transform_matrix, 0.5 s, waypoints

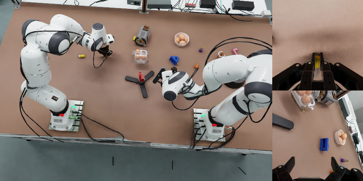R 285 -202 133, 74 -10 -66, 56 -45 70, 88. L 471 294 17, 0 0 -100, -27 -96 0, 14. Camera -302 10 1276, 36 1 -93, 6 -100 1
right matrix: 0.371 0.557 0.743 0.285 0.885 -0.454 -0.102 -0.202 0.280 0.696 -0.661 0.133; gripper: 0.088
left matrix: 0.963 -0.268 0.003 0.471 -0.268 -0.963 0.002 0.294 0.002 -0.003 -1.000 0.017; gripper: 0.014

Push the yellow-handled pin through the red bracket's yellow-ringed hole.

right matrix: 0.171 0.606 0.777 0.232 0.930 -0.360 0.076 -0.152 0.326 0.710 -0.625 0.088
left matrix: 0.964 -0.267 -0.003 0.472 -0.267 -0.964 0.001 0.294 -0.003 0.000 -1.000 0.017; gripper: 0.000
